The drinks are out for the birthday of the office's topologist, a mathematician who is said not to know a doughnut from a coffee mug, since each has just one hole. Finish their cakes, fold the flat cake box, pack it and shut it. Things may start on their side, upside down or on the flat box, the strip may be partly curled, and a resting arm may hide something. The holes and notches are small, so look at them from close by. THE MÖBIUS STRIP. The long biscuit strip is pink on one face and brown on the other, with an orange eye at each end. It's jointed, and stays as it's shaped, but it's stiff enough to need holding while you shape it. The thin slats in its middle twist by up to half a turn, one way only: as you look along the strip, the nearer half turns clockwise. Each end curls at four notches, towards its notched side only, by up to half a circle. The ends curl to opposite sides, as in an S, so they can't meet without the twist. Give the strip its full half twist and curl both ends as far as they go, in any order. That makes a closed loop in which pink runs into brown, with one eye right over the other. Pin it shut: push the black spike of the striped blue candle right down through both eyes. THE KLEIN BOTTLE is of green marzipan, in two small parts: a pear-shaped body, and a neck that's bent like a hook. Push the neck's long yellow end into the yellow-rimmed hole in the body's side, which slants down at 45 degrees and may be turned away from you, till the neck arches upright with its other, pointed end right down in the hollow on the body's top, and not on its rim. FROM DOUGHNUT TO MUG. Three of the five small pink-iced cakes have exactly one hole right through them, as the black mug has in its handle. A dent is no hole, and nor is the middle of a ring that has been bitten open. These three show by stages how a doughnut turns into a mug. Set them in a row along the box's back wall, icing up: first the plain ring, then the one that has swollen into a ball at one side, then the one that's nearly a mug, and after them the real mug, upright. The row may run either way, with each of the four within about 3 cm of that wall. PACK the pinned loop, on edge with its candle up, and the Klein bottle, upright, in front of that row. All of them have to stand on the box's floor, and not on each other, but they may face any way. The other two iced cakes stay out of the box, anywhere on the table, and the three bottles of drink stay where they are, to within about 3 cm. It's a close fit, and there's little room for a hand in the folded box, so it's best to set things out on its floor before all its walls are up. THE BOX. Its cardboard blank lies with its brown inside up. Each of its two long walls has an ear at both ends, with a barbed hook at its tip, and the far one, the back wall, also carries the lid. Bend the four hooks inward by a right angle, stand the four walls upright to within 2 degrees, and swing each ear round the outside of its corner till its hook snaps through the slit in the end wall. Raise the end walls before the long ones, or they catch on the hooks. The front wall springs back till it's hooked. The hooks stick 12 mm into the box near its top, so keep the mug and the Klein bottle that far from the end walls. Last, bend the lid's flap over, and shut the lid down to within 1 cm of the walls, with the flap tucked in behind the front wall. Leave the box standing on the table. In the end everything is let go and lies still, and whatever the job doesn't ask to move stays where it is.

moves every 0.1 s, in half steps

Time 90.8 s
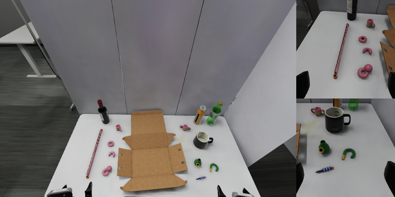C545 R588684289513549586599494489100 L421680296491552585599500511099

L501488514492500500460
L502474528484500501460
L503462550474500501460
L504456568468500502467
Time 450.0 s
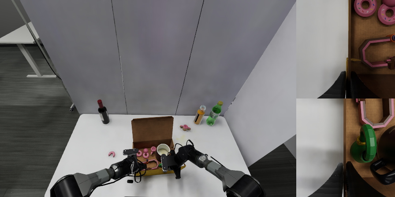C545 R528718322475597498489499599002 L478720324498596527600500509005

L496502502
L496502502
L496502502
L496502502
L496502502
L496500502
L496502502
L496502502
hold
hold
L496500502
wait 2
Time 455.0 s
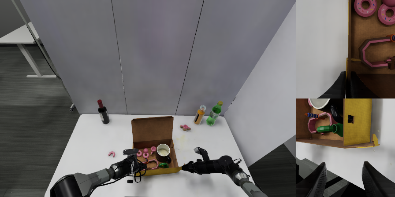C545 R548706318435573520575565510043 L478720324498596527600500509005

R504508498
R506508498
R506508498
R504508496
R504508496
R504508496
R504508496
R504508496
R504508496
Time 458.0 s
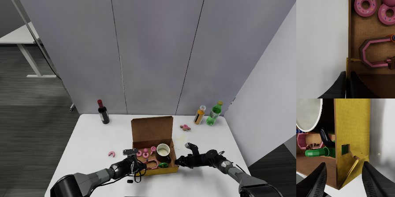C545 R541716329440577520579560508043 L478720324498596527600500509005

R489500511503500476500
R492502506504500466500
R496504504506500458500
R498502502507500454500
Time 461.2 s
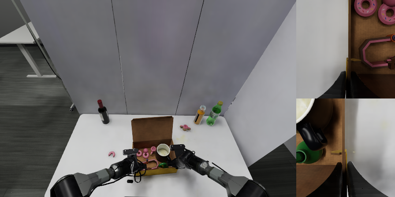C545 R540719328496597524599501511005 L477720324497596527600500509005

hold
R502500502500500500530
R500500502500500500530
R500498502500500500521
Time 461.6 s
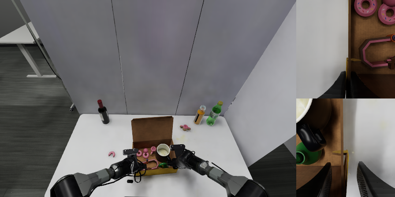C545 R540719328497597525600500510032 L477720324497596527600500509005

hold
hold
hold
hold
R498478502
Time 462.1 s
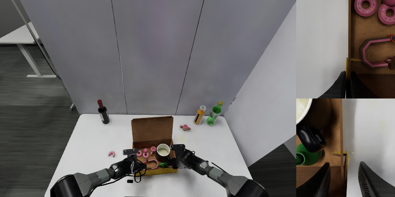C545 R540719329497597525600501509034 L477720324497596527600500509005

R498460502
R496438508502502504500
R493424510502506508500
R483416521505514516500
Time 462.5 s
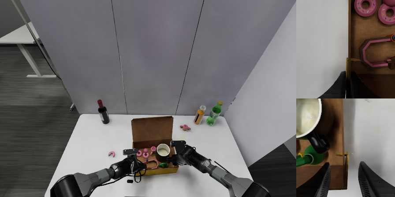C545 R539710331496596526600502507034 L477720324497596527600500509005

R476416529507520520500
R470418538509528526500
R468422540510534530500
R466424542508538534500
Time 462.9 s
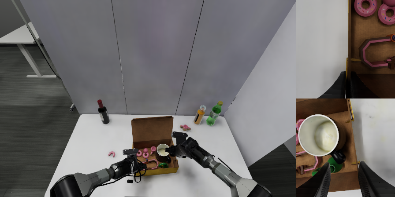C545 R534697338489594533599515493034 L477720324497596527600500509005

R466426542506538534500
R466430542504538536500
R466436542500538534500
R468440542498538534500
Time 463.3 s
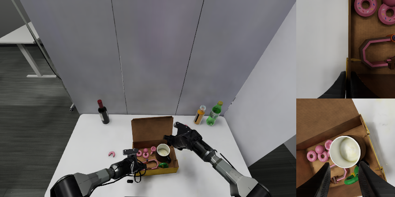C545 R529685346479589539590533473034 L477720324497596527600500509005

R468440540498536534500
R468442540496536536500
R468444538496536536500
R470446538494534536500
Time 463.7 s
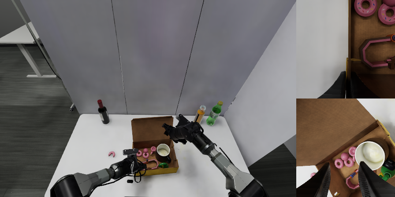C545 R524676353471585544575549455034 L477720324497596527600500509005

R472448538492534537500
R472452536490534537500
R472456536488534537500
R474462534488532537500
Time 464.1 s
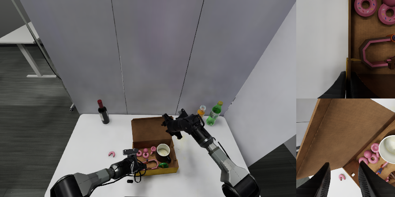C545 R520668360464581547554559440034 L477720324497596527600500509005

R474464534486532537500
R476468533484532537500
R476470531482530537500
R479480525484526531500
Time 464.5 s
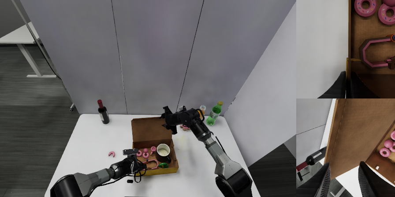C545 R516663366458577548530562428034 L477720324497596527600500509005

R483486517485520525500
R487490513487516521500
R489492511491512517500
R489494511489514519500
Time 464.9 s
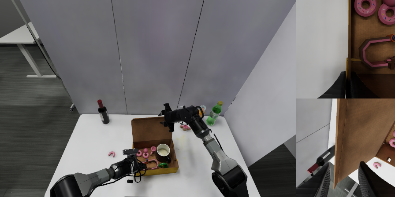C545 R515662369455575548516560421034 L477720324497596527600500509005

R489496511487514519500
R490496507489510515500
R494496502494506508500
R496496498
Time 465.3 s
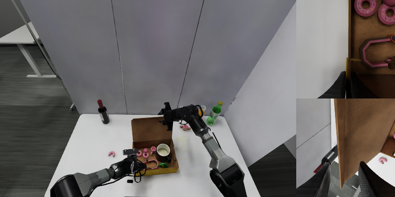C545 R514662370453575547508556418034 L477720324497596527600500509005

R496496498
R496496498
R496496496
R496496498
R496496498
R496496498
R496496498
R496496496
R498496498
R498496498
R490504503500498502511
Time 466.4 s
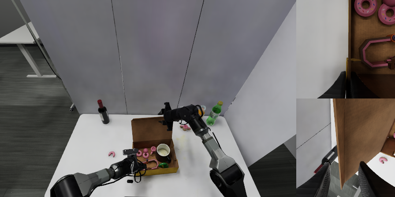C545 R514662370453575547508556418036 L477720324497596527600500509005

R482512507500498502511
R479518513500498502505
R477520515
R479514515
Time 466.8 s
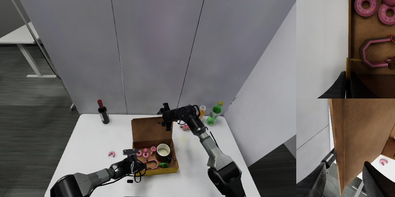C545 R512666373454576546508555417044 L477720324497596527600500509005

R479508511
R480506509
R480506507
R480506507
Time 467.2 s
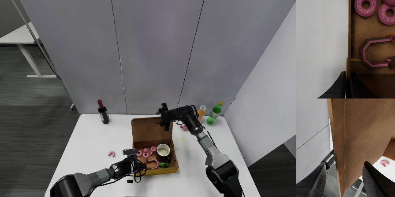C545 R511668374453576546508555417044 L477720324497596527600500509005

R480508507
R484502507
R488498505
R492494502
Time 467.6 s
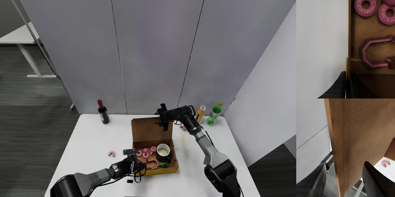C545 R509669375453576546508555417044 L477720324497596527600500509005

R492494500
R492494500
R492494500
R492494500
R492494500
R492494500
R494494500
R494496500
R494496500
R494496500
R494496500
R494496498
R496498500
R496498500
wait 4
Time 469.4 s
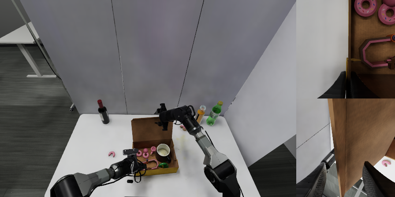C545 R509669375453575546508556417044 L477720324497596527600500509005

R498498500500500502460
R498496500500500502460
R500498500500500502471
R500500498498500500491
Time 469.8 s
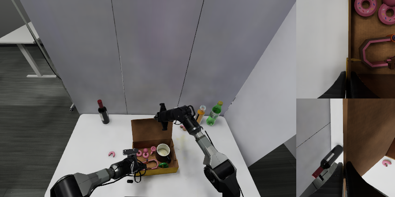C545 R508669375452575547508557418002 L477720324497596527600500509005

R502502498508502502500
R502504496518502503500
R502506496526502503500
R502508496528502504499
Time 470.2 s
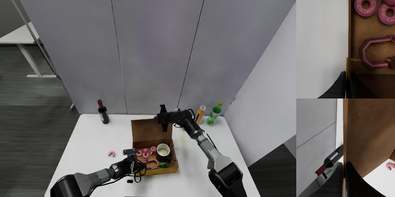C545 R508669375452569554508565425002 L477720324497596527600500509005

R502508496528502504499
R502510496528502502499
R502510496528502502499
R500508496528502504499
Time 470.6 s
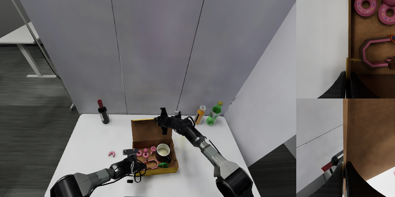C545 R508669374451557565507577437002 L477720324497596527600500509005

R500508496528502504499
R500508496528502504499
R500506494528502504499
R500506494528502504499
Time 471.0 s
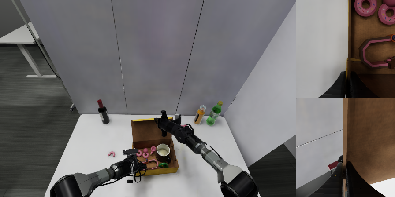C545 R508670374450545574506587451002 L477720324497596527600500509005

R502506494534502504499
R502506494538500506499
R500506494538500506499
R500504494534500506499
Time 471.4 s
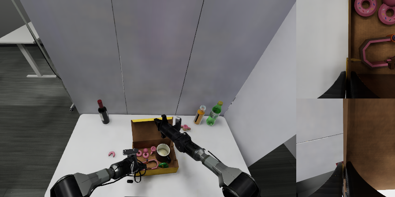C545 R508671374449527582504596471002 L477720324497596527600500509005

R500504494530500504499
R500504494528500504499
R500504496530500504499
R500504496530500504499
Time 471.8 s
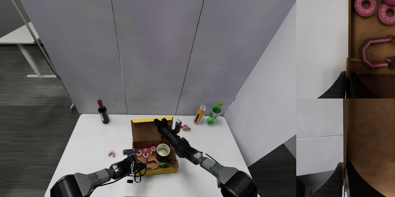C545 R508672373449512585503599488002 L477720324497596527600500509005

R500502496530500504499
R500502496530500504499
R502500496532500504499
R502500496532500504499
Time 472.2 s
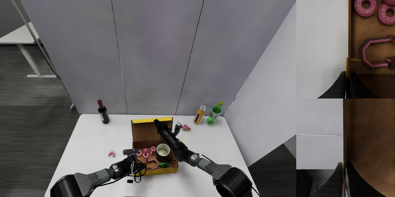C545 R508672373449497586501600505002 L477720324497596527600500509005

R502498498532502504499
R502496498532500504499
R502494496532500504499
R502494496532500504499
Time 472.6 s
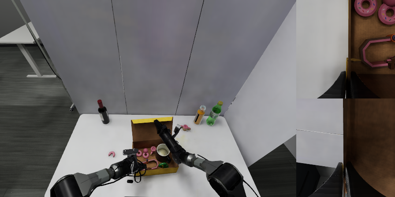C545 R508673374450482584500598521002 L477720324497596527600500509005

R502492496524500505499
R502492496514500503499
R502492496506498502499
R502490496
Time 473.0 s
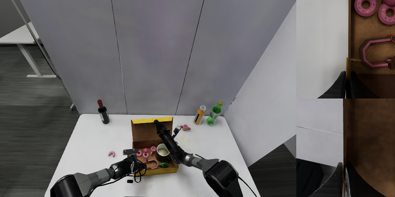C545 R508673374450476583500596527002 L477720324497596527600500509005

R502490496
R502490496
R500490494
R500492494
R500492494
R500490494
R500490494
R500490494
R502490496
R502490496504498502514 L500500500500502500530
R500492494504498502511 L500500500500502500530
R500492494504498502507 L500500500500500500521
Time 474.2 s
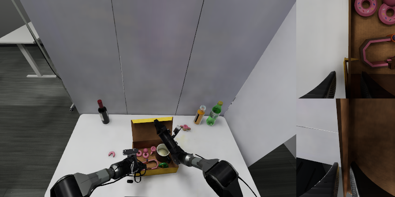C545 R508672373450475582497596528013 L477720324497596527600500509032

R502496496
hold
hold
hold
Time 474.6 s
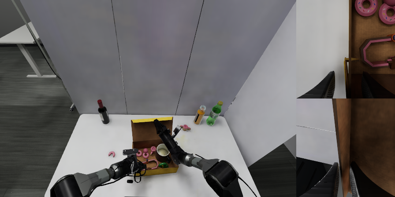C545 R508672373450474582497596529013 L477720324497596527600501509033

R505506490498500496500 L500482502
R511512481 L498464504
R516514471492500496500 L486442509
R520518465488502497500 L479426513502498496500
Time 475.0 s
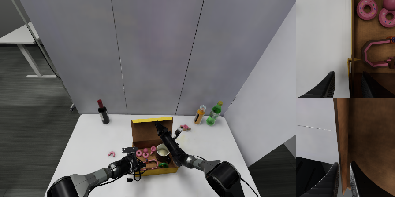C545 R510673370449476583498596527013 L476715325496596527600502509033

R520518467484502497500 L457430514504498494500
R518516473482502497500 L441440515506498494500
R515514481484502497500 L439452513506498494500
R509510489488502499500 L432464508506498496500
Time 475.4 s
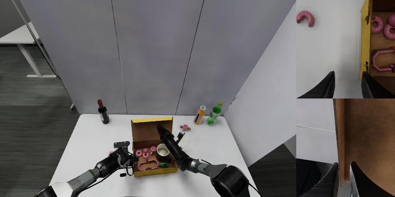C545 R512675366449483584500598520013 L467705329499595530599498511033

R504508496492500498500 L426470504506498496500
R502506498 L420472503506498494500
R502506500 L440478501504498496500
R504506500 L442478495506498496500
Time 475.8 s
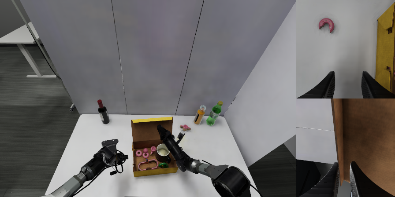C545 R513675365449484584499598518013 L454700330499594533599496513033

R504506500 L435478492510498497500
R502506500 L423474490512498497500
R502504498 L442480493510500497500
R502504500 L443480489514500499500
